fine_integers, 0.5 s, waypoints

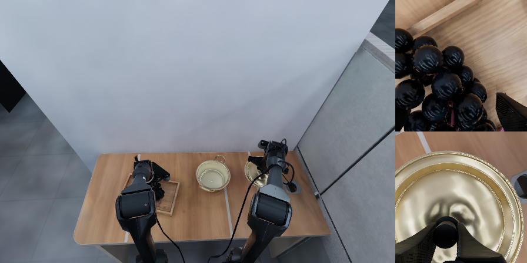R 352 -300 148, 21 -11 -97, -40 -92 1, 22. L 298 208 36, 0 0 -100, -62 -79 0, 91. Camera -123 29 952, 66 -3 -75, -2 -100 3
35180,-30049,14774,29968,-6171,3510,2243,29791,20816,3644,-29686,10271,-2,9140

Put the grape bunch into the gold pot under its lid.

35406,-29804,15253,30120,-6084,3587,0,29712,20786,3152,-29566,10523,142,9140
